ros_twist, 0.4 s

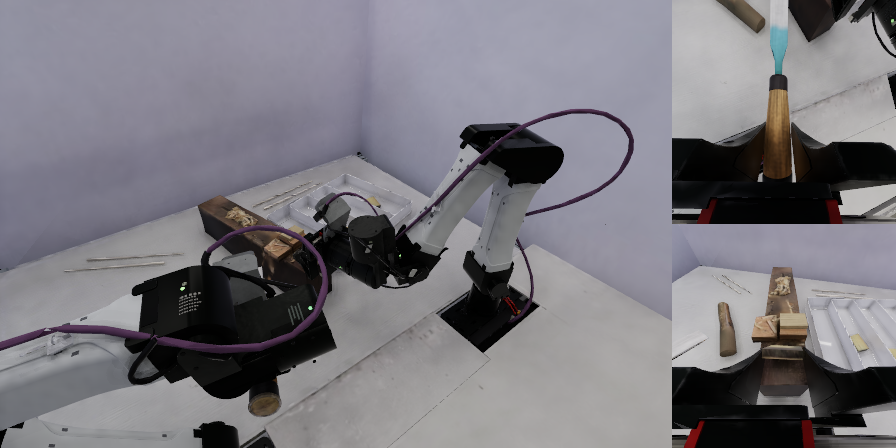R 261 -21 132, 98 21 -8, 21 -98 4, 53. L 60 179 171, 63 -35 -69, -37 -92 13, 33. Camera -251 274 633, 65 -47 -60, -59 -81 0

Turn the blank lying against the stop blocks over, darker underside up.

right_twist: {linear: {x: -0.001, y: 0.003, z: -0.015}, angular: {x: 0.01, y: 0.01, z: 0.00}}
right_gripper: {position: 0.086}
left_twist: {linear: {x: 0.000, y: 0.000, z: 0.000}, angular: {x: 0.00, y: 0.00, z: 0.00}}
left_gripper: {position: 0.022}
